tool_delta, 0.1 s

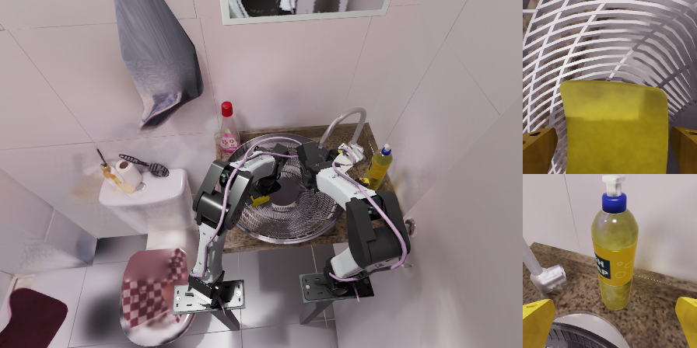R 282 756 502, 86 32 40, 42 -1 -91, 93. L -31 903 490, -24 97 9, 81 15 56, 85. Camera 930, -1 84 54, 100 1 0

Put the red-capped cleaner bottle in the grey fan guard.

R500500500500500500501 L503499465500502500501
